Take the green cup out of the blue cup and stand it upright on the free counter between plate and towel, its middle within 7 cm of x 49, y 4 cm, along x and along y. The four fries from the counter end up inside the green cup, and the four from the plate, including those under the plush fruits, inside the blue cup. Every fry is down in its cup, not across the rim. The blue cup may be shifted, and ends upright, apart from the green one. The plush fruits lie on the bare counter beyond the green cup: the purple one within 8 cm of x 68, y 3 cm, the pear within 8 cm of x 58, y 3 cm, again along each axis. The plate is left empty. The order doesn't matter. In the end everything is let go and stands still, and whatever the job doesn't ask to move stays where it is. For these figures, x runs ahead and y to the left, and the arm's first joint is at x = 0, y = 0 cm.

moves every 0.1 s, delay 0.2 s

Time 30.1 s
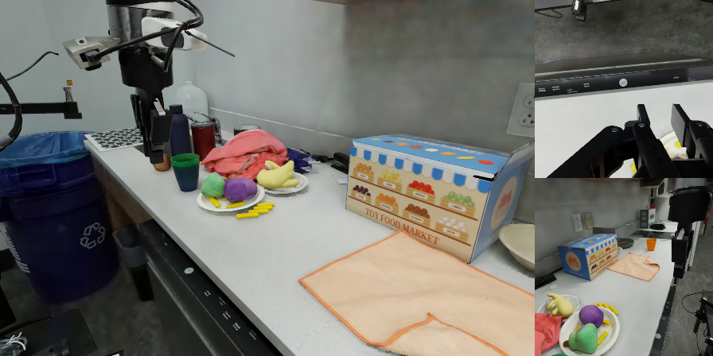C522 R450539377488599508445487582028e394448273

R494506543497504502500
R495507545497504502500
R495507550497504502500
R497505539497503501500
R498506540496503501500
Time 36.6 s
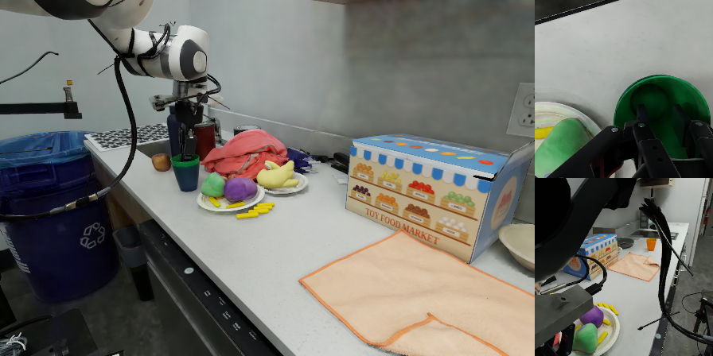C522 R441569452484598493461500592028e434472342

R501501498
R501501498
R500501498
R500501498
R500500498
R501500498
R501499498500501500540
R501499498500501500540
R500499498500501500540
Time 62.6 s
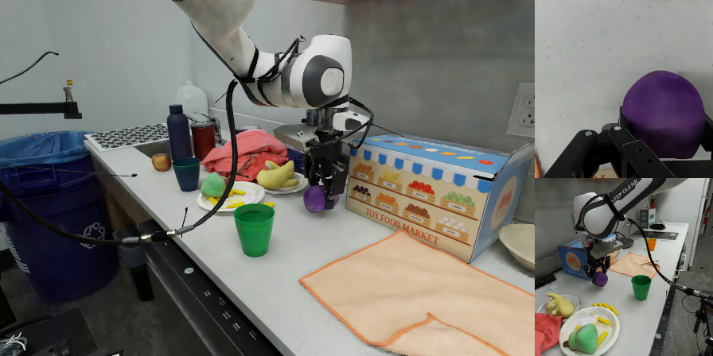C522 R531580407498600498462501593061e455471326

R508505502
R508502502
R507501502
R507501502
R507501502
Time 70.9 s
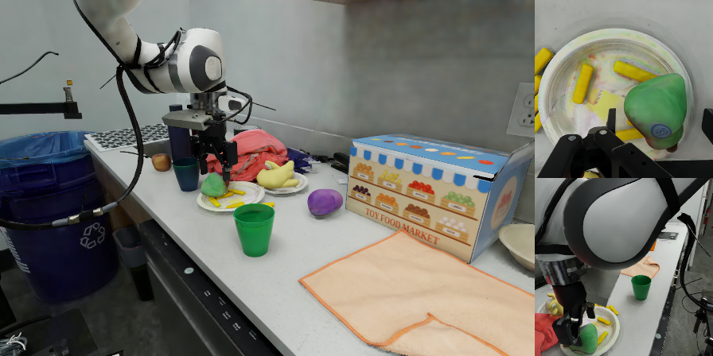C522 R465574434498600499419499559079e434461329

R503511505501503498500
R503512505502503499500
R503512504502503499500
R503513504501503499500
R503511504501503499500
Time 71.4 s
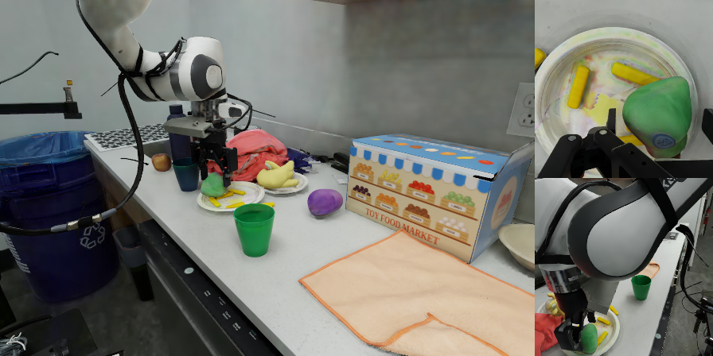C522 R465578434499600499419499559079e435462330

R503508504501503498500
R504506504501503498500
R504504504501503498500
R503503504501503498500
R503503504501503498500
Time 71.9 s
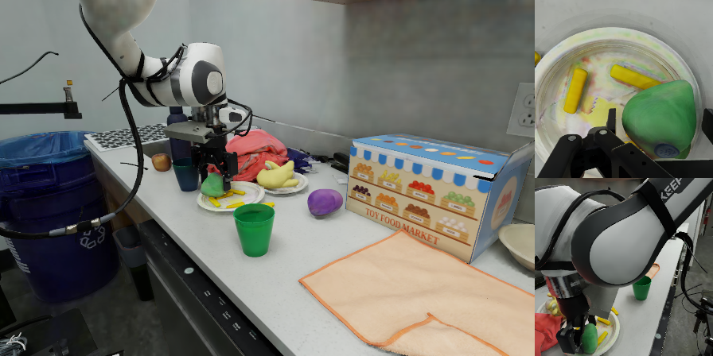C522 R465580434498600499419499559079e435463330

R503503504501503498500
R503503504501503499500
R503503504501503499500
R503503503501503499500
R502502503
R502502503
R502502503
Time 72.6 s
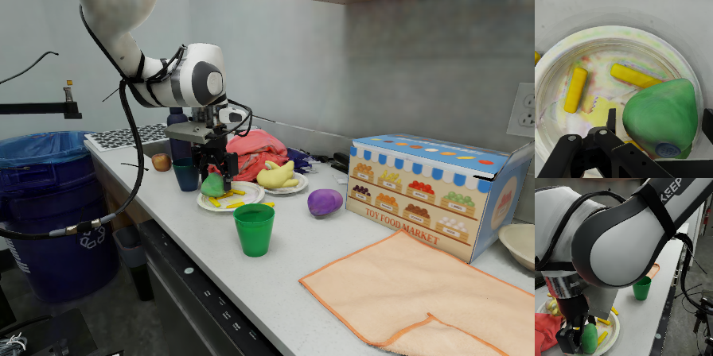C522 R465580434499600499420500559079e435463331

R502502503
R502502503
R502502503
R502502503
R501502502
R501501502
hold
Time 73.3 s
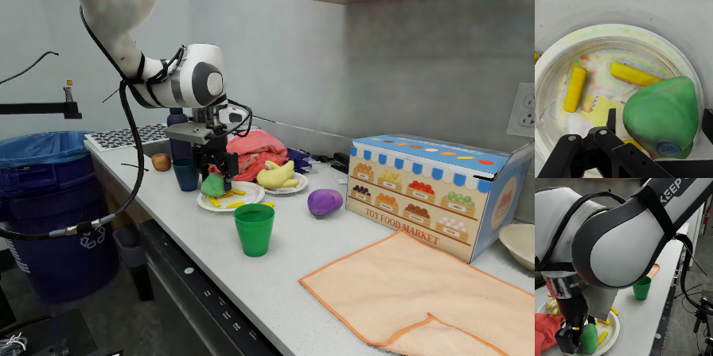C522 R466580434500600500420500561079e435463331

hold
hold
R501500501500500500460
R501500501500500500460
R500500501500500500460
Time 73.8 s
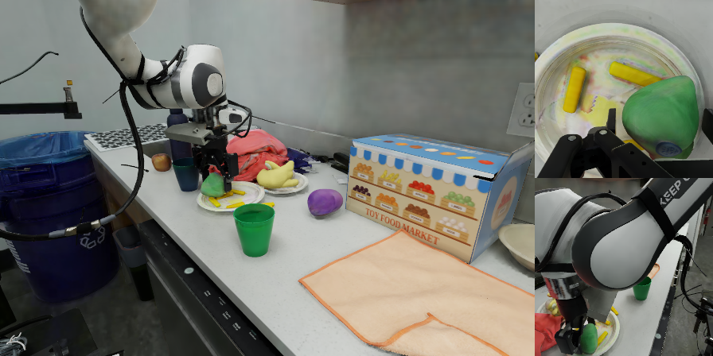C522 R466581435500600500421500561077e435463331

R500500501500500500460
R500500501500500500460
R500500501500500500460
R500500501500500500460
hold
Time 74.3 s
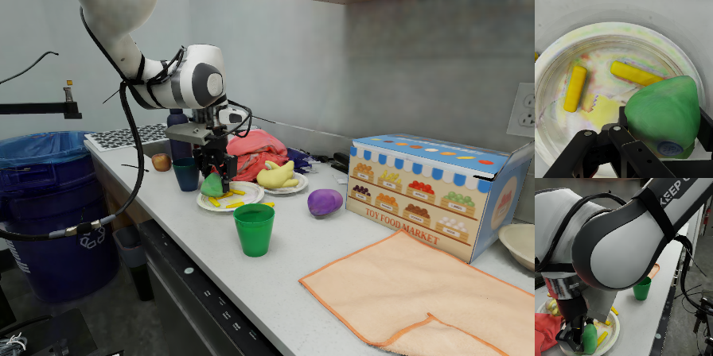C522 R466581435500600500421500561062e435463331

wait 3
R500481501
R500463500
R500446499
R498435495
R495449494
R492467493
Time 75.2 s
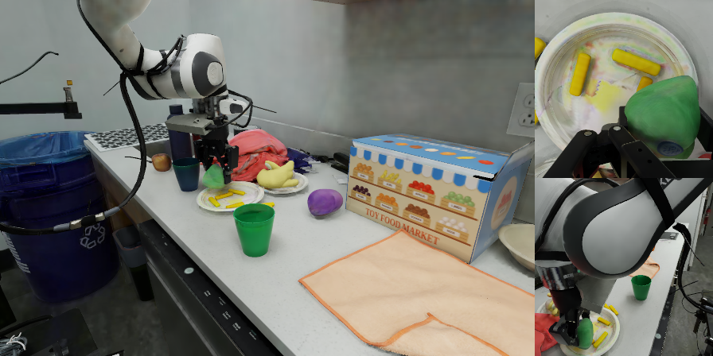C522 R468570437502600501421501561062e434462329

R491486493499499503490
R491496493498499504490
R491499493498499504490
R491498494499499504490
R492498494499499504490
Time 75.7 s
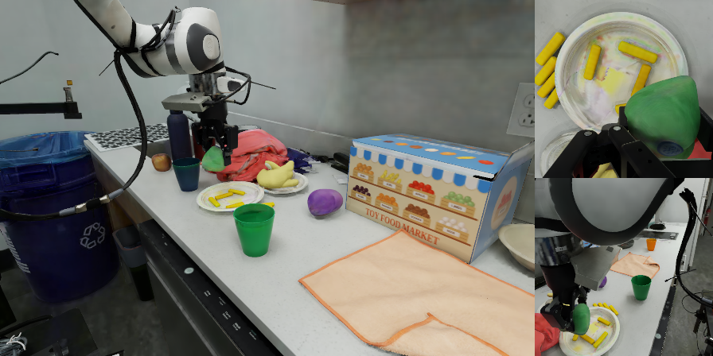C522 R468563436503600501421502561062e432459327

R492498494499499504490
R492498494499499504490
R492498494499499504490
R492498494499499504490
R493498495499499503490
R495497496
R497497497
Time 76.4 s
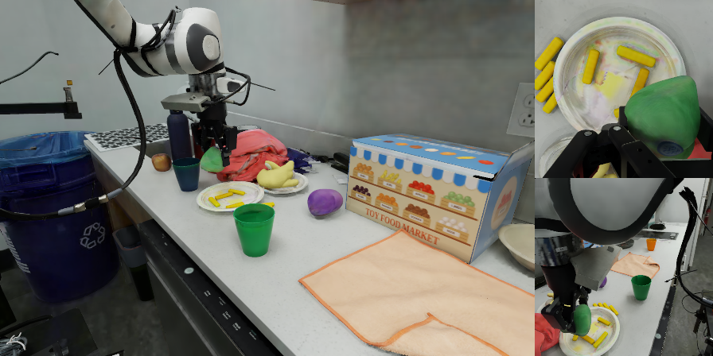C522 R466563436501600500421501562062e432459327

R499497497
R499497497
R500497497
R500497497
R500497497
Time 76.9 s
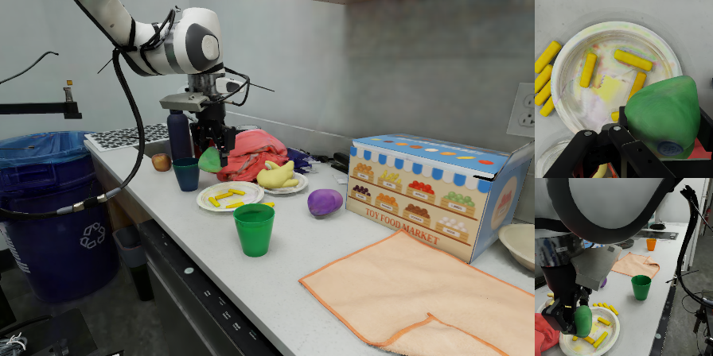C522 R466563435501600500421501561062e432459326

R500498498
R500499498
hold
hold
hold
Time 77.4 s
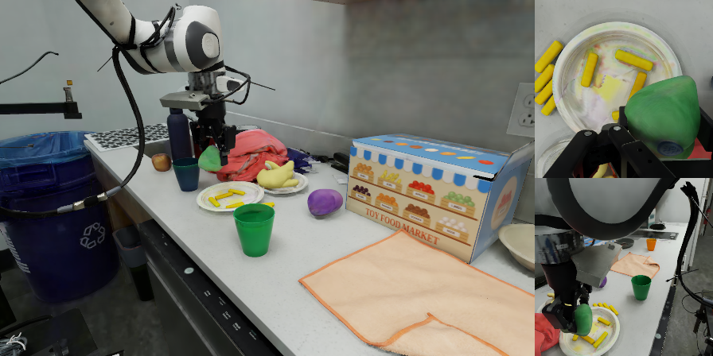C522 R466562435500600500421500561062e432459326

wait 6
R511502490
R522504480
R531505472
R528504476
R529505474
R529505473
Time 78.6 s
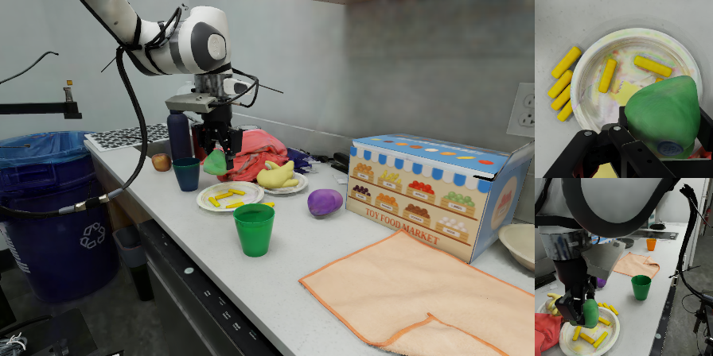C522 R473564428499600499421500561062e433457323

R532506470
R527505476
R528504475
R529505475
R532505472
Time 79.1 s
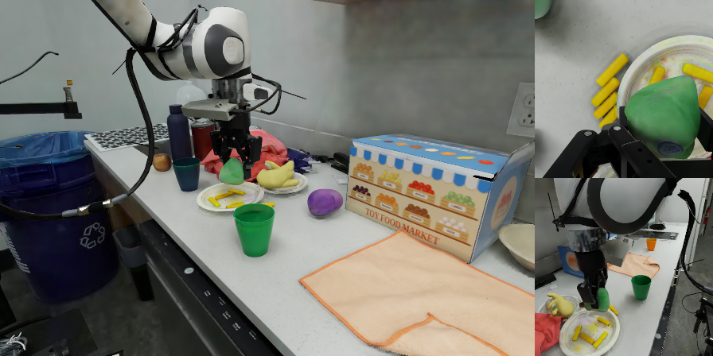C522 R483566417499600499421500561062e434455318

R527504477
R528504476
R529504475
R533505472
R528504477
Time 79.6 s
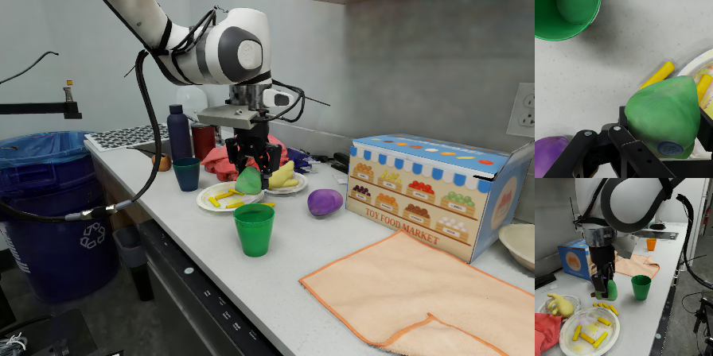C522 R493568406499600499421500561062e435454315

R529505477
R530505476
R533506474
R528504479
R526509481
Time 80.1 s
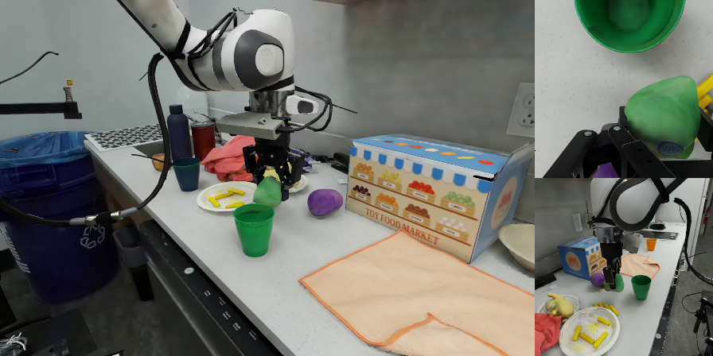C522 R504570395499600499421500561062e436454312

R522513485
R519515488
R518516490
R514513496
R512514500
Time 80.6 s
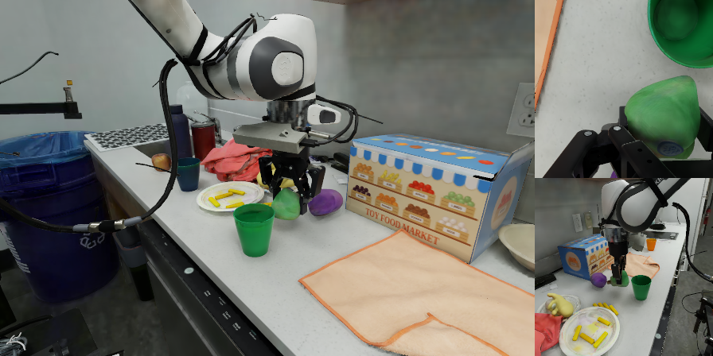C522 R511573387499600499421500561062e438454310

R509515504
R508515505
R508515505
R509515504
R509514504
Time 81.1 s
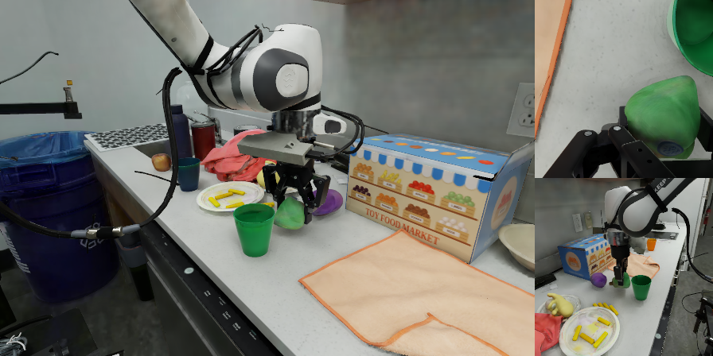C522 R513577385499600499421500561062e440454311

R510514503
R509511504
R509509504
R508506505
R508505505
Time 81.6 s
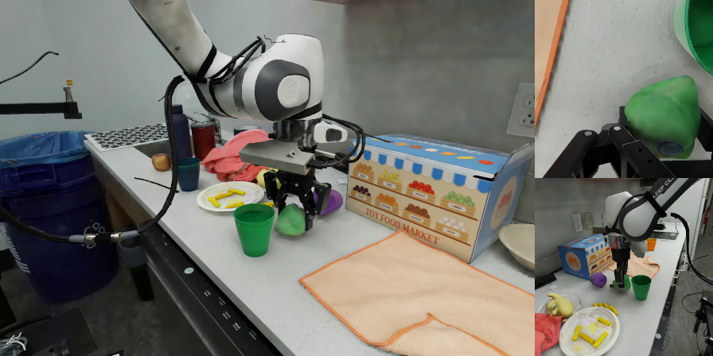C522 R513580385499600499421500561062e441455312

R508504505
R508504505
R508504505
R506504504
R505503504
R503502504
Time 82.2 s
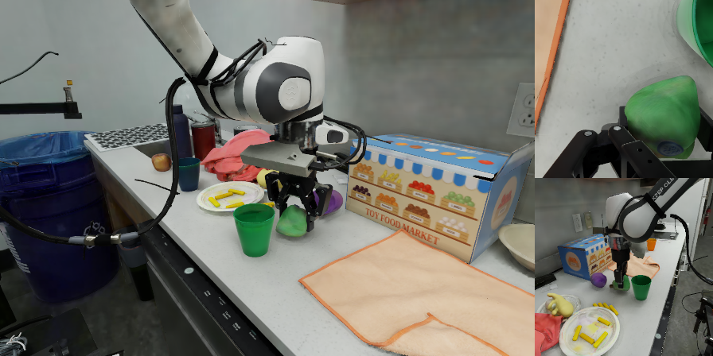C522 R514581385500600500421500561062e441456312

R502500504
R502499504
R502499504
R502499504
R502499504
R502499504
R502500502
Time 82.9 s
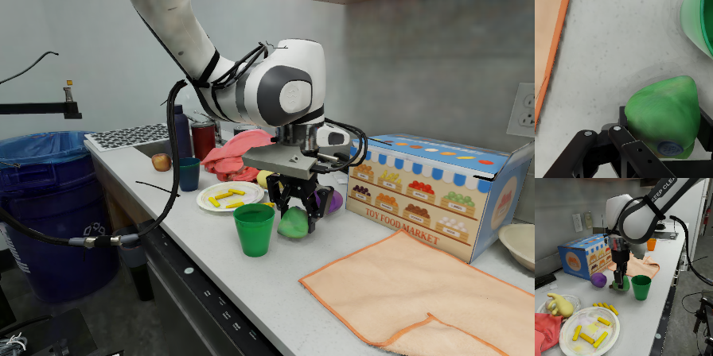C522 R515581386500600500421500561062e442456312

hold
hold
hold
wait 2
R500500499499500501518
R499500499499500501518
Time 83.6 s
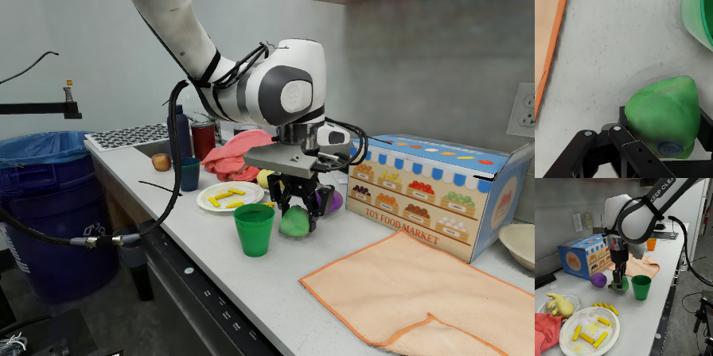C522 R515581386500600501421500561062e442456313

R499500499499500501518
R499500499499500501513
R499500498
R498499498
R498499498
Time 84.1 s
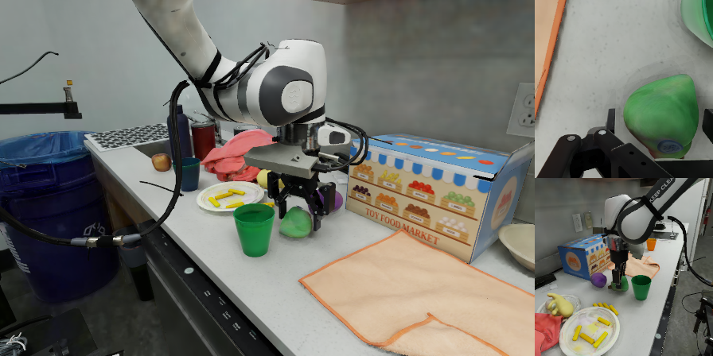C522 R516582387500600501421500561080e442457313

R498499498
R498499498
R498500498
R498500498
hold
R499479500
R498458501
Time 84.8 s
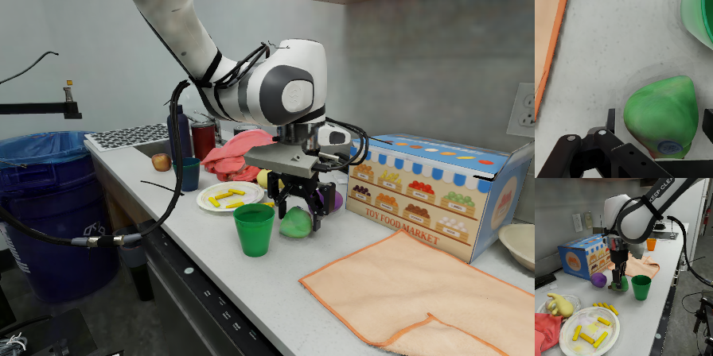C522 R515582386500600500421500561080e442456313

R495449510500505500500
R490448517501509499500
R484463524501517500500
R481479529501523500500
R480493534501527501500
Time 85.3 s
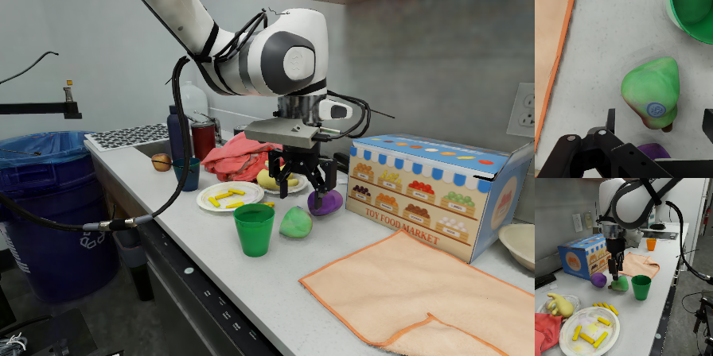C522 R515567391501600500424501565080e439455312

R480501537500529501500
R482505540500530501500
R484507540500530501500
R490506529500522501500
R493506525500522501500
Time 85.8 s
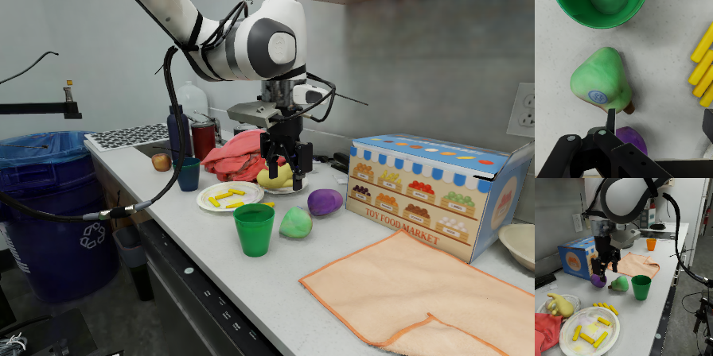C522 R507565404501600500448500586080e438456316

R495505521499522501500
R496504519499520501500
R496506517499516501500
R496508514500512500500
R497509511500510500500
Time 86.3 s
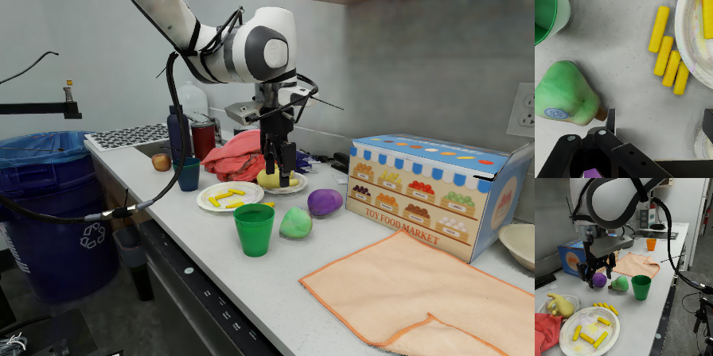C522 R505567412500600500468500595080e439459321

R497508510500508500500
R498508509500507500500
R499507510500507500500
R499507509500507500500
R499506508500506500500
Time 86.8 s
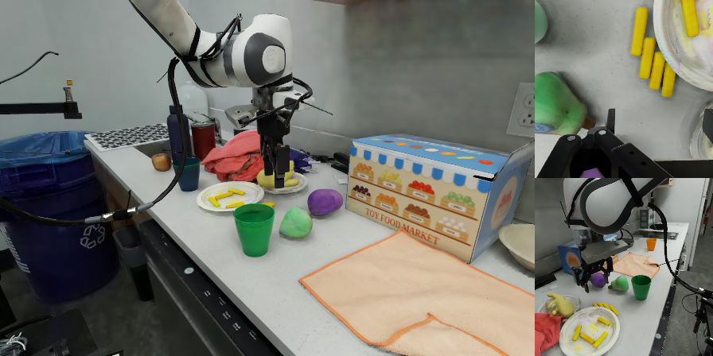C522 R503570416500600500474500597080e440460323

R500505505500505500500
R500503504500504500500
R501502502500504499500
R501501502500504499500
R500501501500504499500
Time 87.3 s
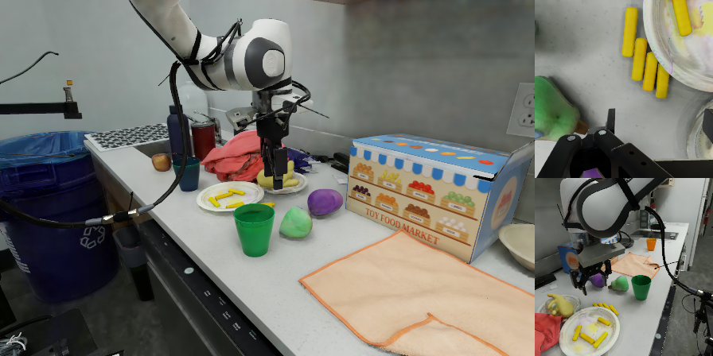C522 R503571417500600500476500597080e441462325

R500501501500503500500
R501501501500503500500
R501501501500503500500
R500509501500504500461
R500516501500504500461
R499522501500504500463
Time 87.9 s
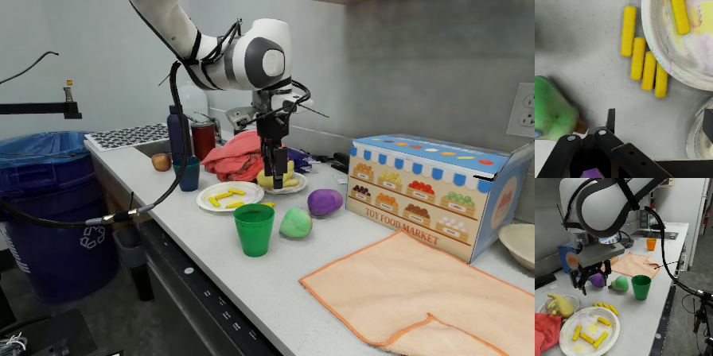C522 R503571418500600500477500597078e441462325

R500526502501504499473
R500526502501504499483
R500526501501504499493
R499523500501504499500
R499520500501503498500
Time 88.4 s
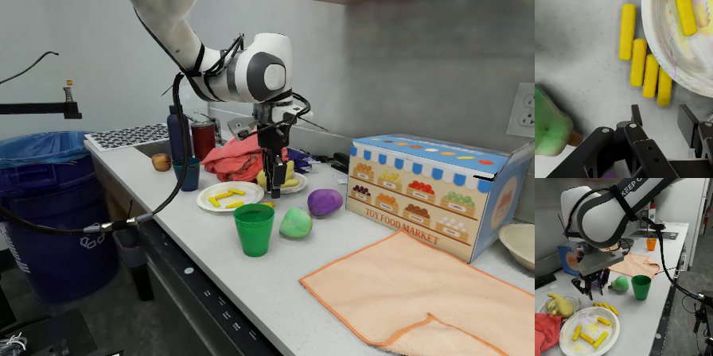C522 R503579418499600499478501597040e443464327

R499517499501503498500
R499515499501503498500
R500511498501503498500
R500507498501503498500
R500504498501503498500
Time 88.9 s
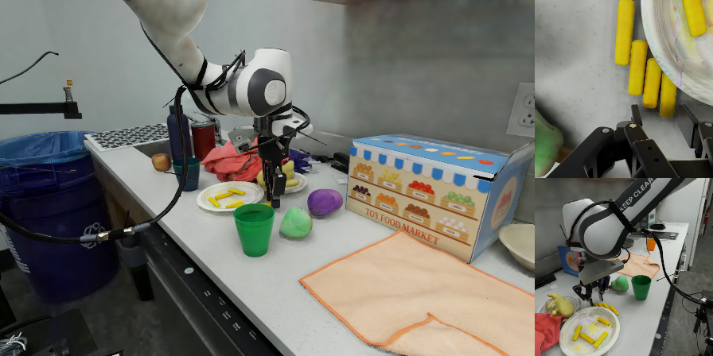C522 R503585418499600499478500598040e444466329

R497502497501503498500
R493502497501503499500
R490502495
R489502495
R491500495
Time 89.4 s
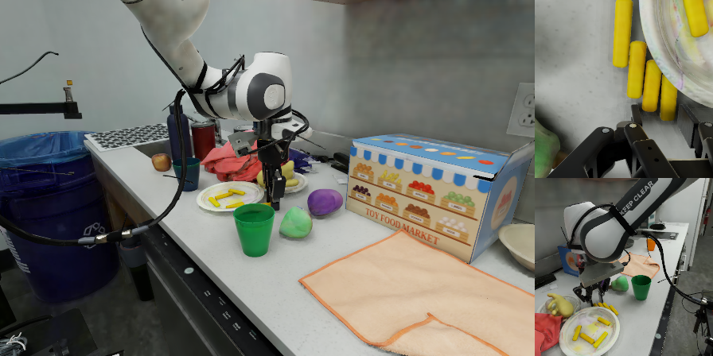C522 R502586419499600500479500598040e444467330

R493498495
R494497495
R495497495
R496497495
R497497497
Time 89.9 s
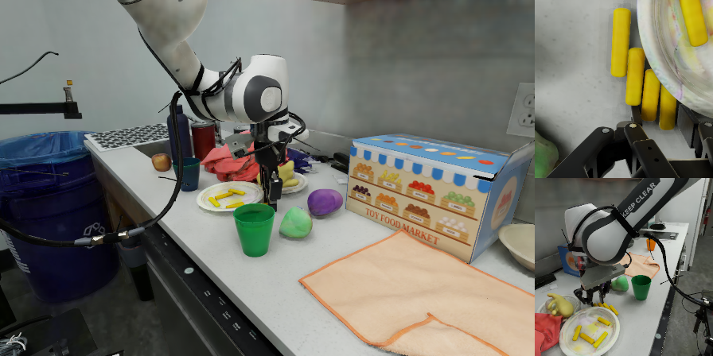C522 R501587418499600500480500598040e443466329

R499498498
hold
hold
hold
R501501502
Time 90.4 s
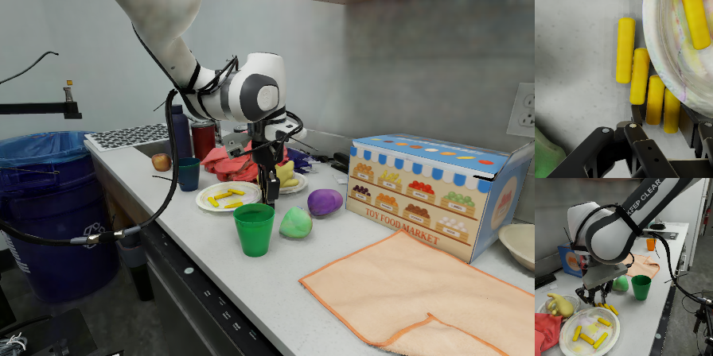C522 R500586417500600500481500598040e442465328

R501501502
R501501502
R501501502
R501501502
R501501502
hold
R501501501
R501501501
R502501501500500500460
R502501501500500500460
R501501501500500500462
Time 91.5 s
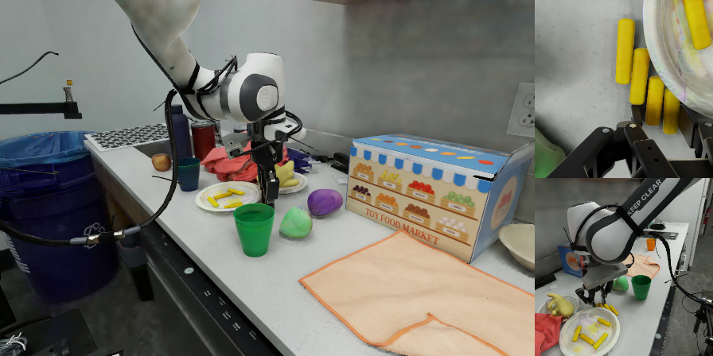C522 R499586417500600500480500598038e442465328

R501501501500500500473
R501501501500500500480
R501501501500500500484
R501501500500500500484
R501501500500500500483
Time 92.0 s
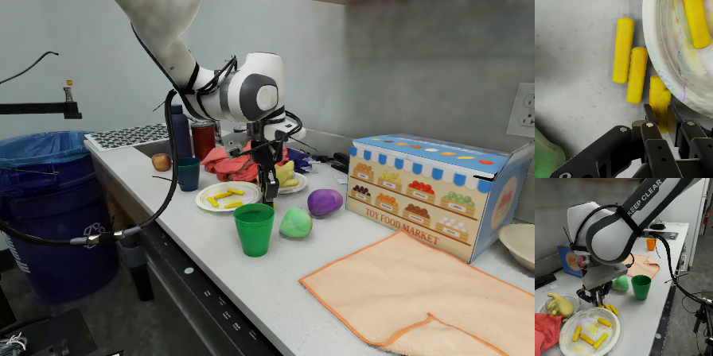C522 R500586417500600500480500598018e443465328

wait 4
R506501501
R511500503
R516500504500500500482
R519500506499500500484
R520499507499500501483
R520498507499499501486
R517490506499499501484
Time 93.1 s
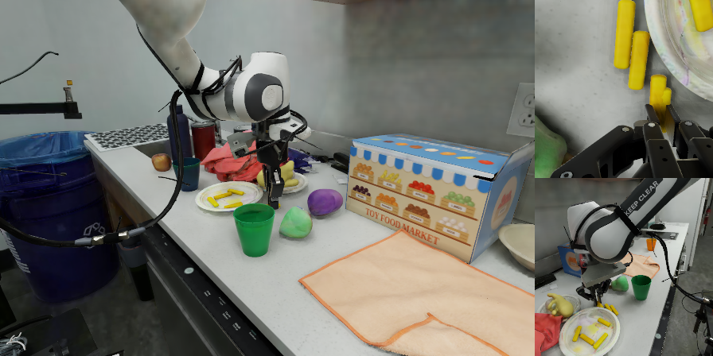C522 R504585418501600501482499598017e444466328

R514483504498498501485
R509465503498497502488
R505449502498497502488
R500440492499497501488
R495435481499497501490
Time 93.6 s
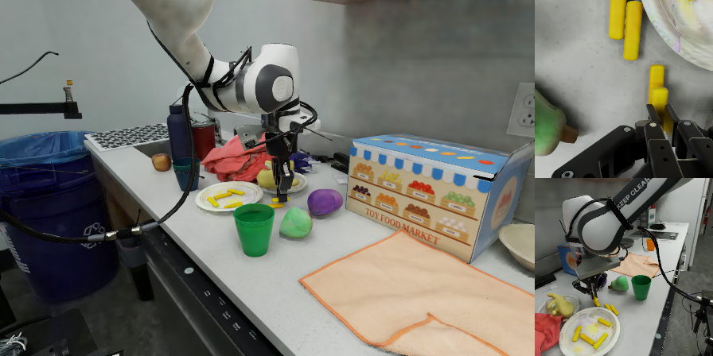C522 R509578420501600501484500599012e444465328

R488449466499497502490
R484465455499496502490
R480480448499496503490
R477491444500497503490
R476495444500497503490
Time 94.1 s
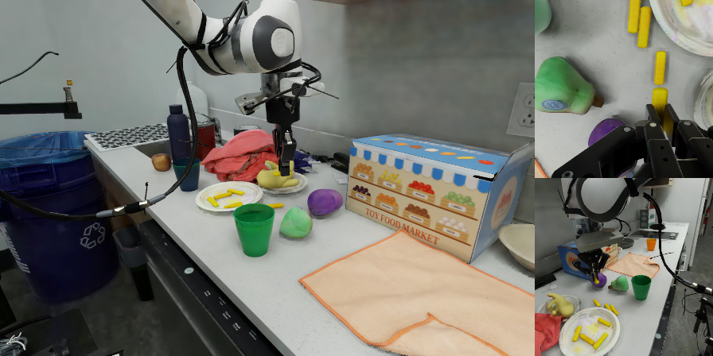C522 R509562414503600500483501599012e440459321

R476496445502497502490
R477495446503497502490
R477495447503498502490
R478495450503498502490
R481495461503498502490
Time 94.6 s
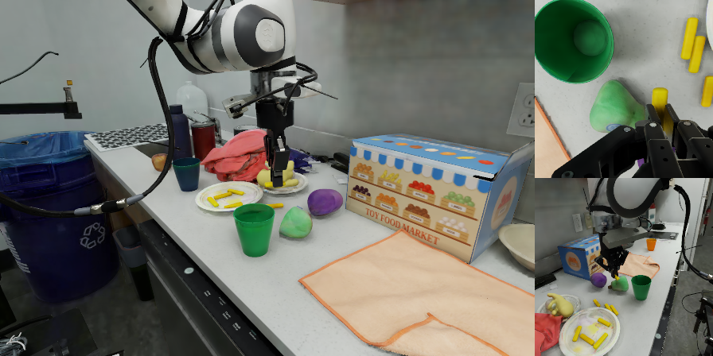C522 R503561393502600497482503598012e432452309

R482495468504498502490
R485496474504498502490
R486497478504498502490
R488497481504498503490
R490497484504498503490
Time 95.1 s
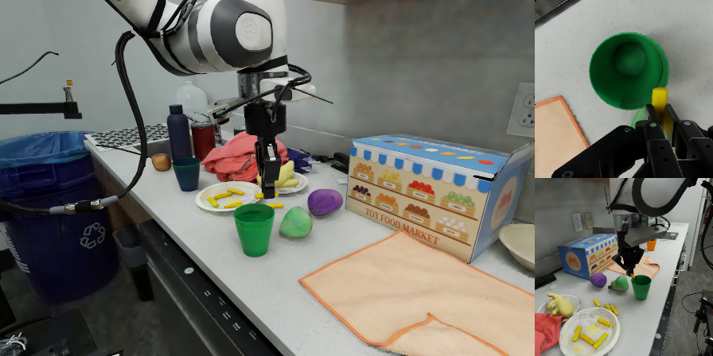C522 R499561381502600496483504598012e425448301

R491497487504498502490
R492496489504498502490
R492496490504498502490
R492496490504497502490
R493496491504497502490
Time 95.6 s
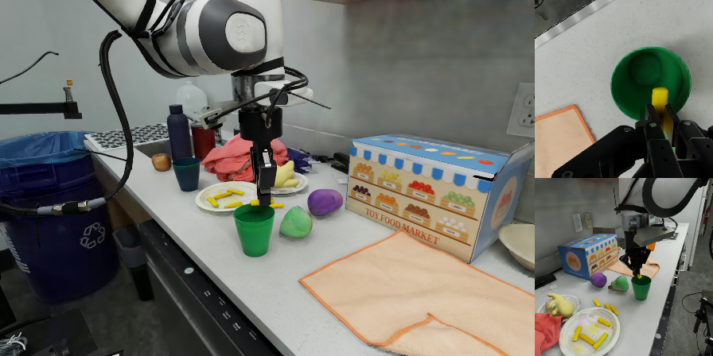C522 R497562376502600497483504598012e422447298

R494496494504498502490
R495495496504498502490
R496495498504498502490
R496495499504498502490
R496495500504498502490
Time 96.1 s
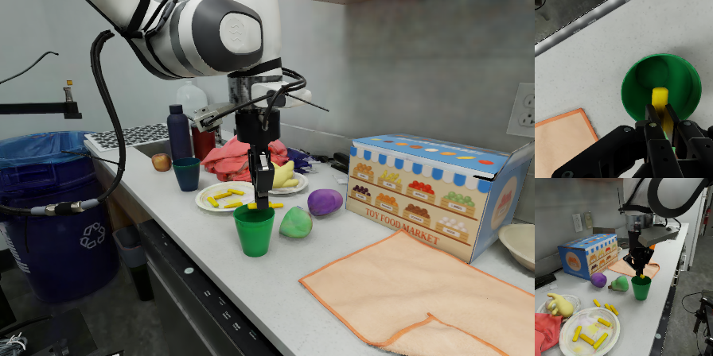C522 R496562374502600497482504598012e421446296

R496495500504498503490
R496495500503498503490
R496495500503498503490
R496495500503498502490
R496495500503498502490
R496495500503498502490
R496495500503498502490
R496495500503498502490
R497496500503498502490
R497497500502499502490
R498499500
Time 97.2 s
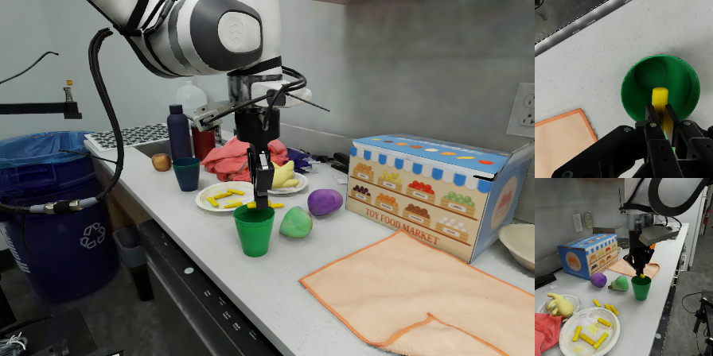C522 R496561374501600499481501598012e420446296

R498500501
R498500501
R498500501
R498500501
R498500501
R498500501
R498500501
hold
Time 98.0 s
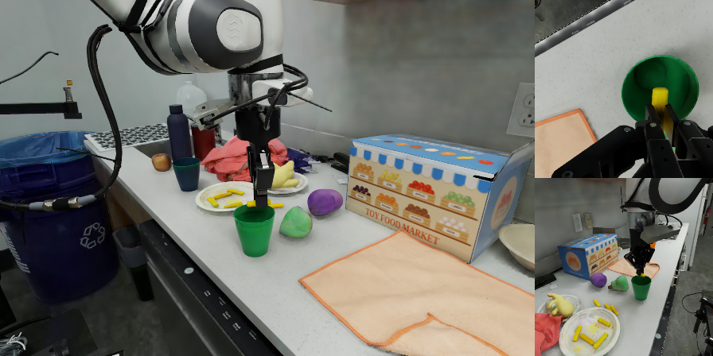C522 R496561374500600500481500598012e420446295

hold
hold
hold
hold
hold
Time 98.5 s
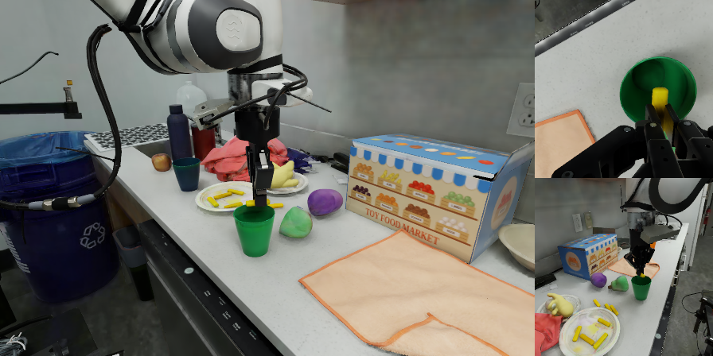C522 R495561374500600500481500598012e420446295

R498503499
R496505499
R494507500
R493508500
R494512501
R496516502
R498521503
R500523504
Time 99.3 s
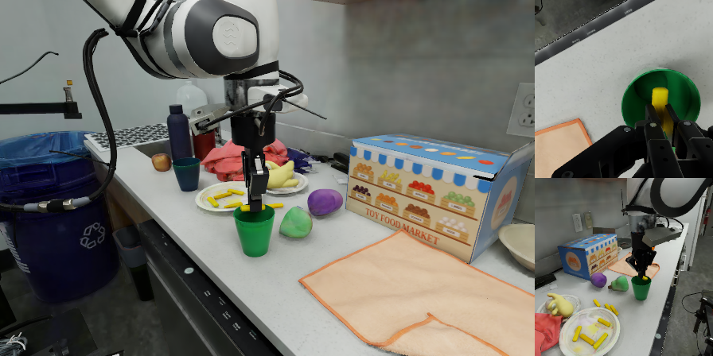C522 R493564373499600499480501598012e420446295

R502524505
R503518506
R504516506
R504514506
R503514506
